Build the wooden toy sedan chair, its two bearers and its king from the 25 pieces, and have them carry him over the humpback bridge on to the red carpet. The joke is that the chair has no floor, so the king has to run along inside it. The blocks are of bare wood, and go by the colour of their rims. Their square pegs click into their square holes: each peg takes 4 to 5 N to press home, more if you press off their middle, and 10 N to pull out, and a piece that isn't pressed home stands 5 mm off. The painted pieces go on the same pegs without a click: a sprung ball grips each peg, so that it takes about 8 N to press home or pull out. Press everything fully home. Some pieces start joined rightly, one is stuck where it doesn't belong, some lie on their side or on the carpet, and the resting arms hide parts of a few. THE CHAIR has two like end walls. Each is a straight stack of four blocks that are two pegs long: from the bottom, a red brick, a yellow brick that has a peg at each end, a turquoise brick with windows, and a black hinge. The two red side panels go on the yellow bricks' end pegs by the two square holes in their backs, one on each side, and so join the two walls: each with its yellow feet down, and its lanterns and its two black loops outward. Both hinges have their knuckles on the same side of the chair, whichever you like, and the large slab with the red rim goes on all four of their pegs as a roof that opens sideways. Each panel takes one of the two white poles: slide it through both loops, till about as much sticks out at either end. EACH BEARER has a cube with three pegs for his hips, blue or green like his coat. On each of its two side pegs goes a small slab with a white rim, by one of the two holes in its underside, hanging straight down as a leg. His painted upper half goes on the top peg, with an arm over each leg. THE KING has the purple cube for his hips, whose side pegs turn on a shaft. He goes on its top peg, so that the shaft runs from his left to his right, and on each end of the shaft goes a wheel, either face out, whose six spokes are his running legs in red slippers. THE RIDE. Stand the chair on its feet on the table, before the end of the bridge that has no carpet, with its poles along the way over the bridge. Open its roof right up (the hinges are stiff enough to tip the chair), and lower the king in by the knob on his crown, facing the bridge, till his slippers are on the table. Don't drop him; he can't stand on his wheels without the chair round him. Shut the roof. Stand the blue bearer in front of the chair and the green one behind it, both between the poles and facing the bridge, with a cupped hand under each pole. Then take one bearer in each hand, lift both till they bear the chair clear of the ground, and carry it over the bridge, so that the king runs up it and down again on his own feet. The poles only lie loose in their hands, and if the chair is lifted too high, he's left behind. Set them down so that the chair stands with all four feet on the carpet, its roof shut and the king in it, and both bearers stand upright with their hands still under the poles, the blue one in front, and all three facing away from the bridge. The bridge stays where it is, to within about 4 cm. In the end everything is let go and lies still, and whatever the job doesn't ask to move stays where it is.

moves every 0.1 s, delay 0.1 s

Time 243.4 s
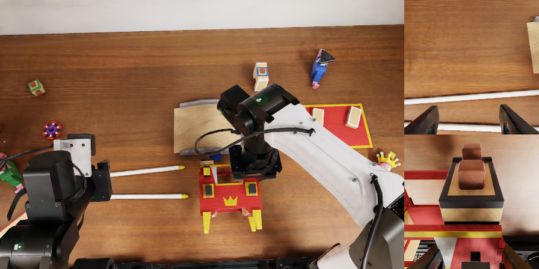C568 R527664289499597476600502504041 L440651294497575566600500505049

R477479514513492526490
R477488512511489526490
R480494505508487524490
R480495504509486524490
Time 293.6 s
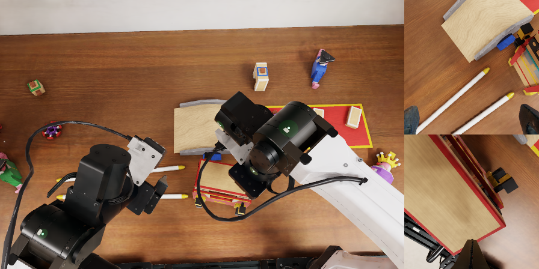C568 R524649287497600500575502567000 L469646291527577557585510448081

R499504497 L490512500499486489500
R499504497 L493510500499489492500
R498504497 L497507501498493495500
R498504497 L499505501498496497500
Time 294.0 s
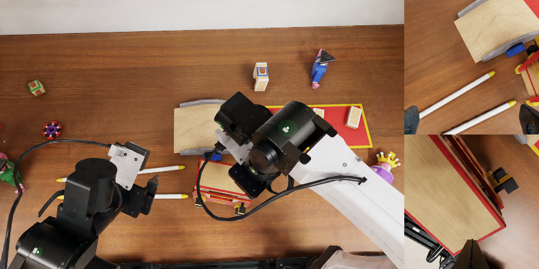C568 R524650287497600499575502567000 L465649290525573563592502461081

R499504497 L499504502498497498500
R499504497 L499504502
R499504497 L499503502
R499504497 L500503502
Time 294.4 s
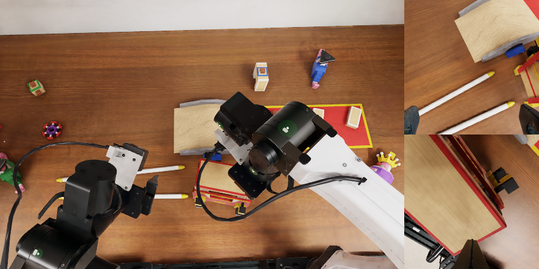C568 R524650287497600499575502567000 L465649290525573563593500463081

R499504497 L500503503
R499504497 L500503502
R500504498 L500503502
R501503499 L500503502
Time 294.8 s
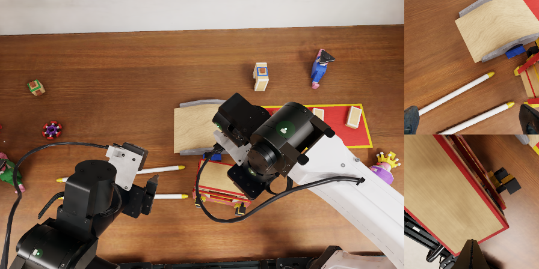C568 R524650287498600499574502567000 L465649290525573563593500463081

R501502499 L500503502
R501502499 L500503502
R501502499 L500503502
R501502499 L499502501
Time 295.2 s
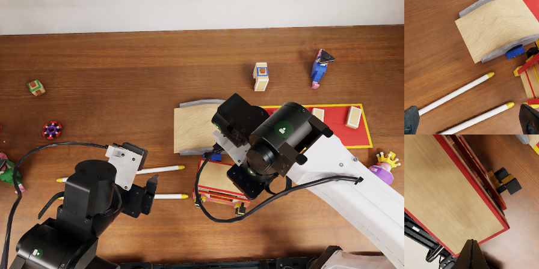C568 R524650287498600499574502567000 L465649290525573564593499463081

R501502499 L499502501
R501502499 L500502501
R501502499 L501502500
R501502499 L500502500
